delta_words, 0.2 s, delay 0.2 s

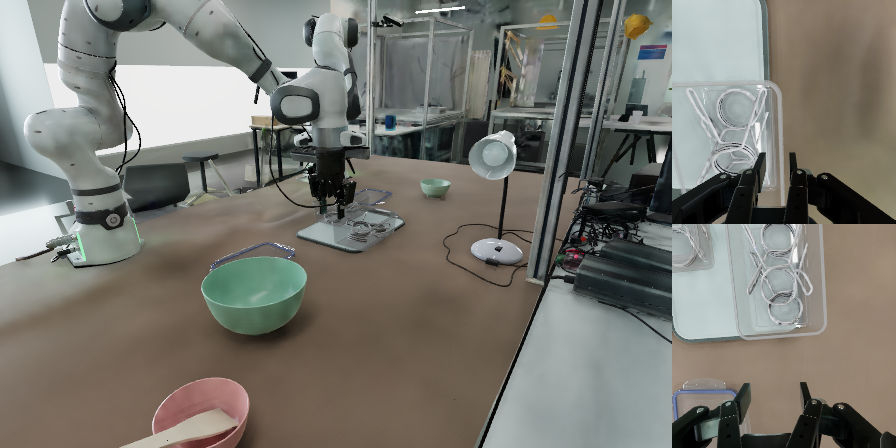R -12 336 965, 2 100 2, 78 -1 -62, 56. L -36 376 1292, 6 99 9, -82 0 58, 27. Camera 465, 0 36 93, 100 1 0

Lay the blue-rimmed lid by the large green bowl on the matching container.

R left 153 up 12 near 51 tipaway 2 cw 1 tipright 1 open 14 L left 24 up 54 near 33 tipaway 0 open 26
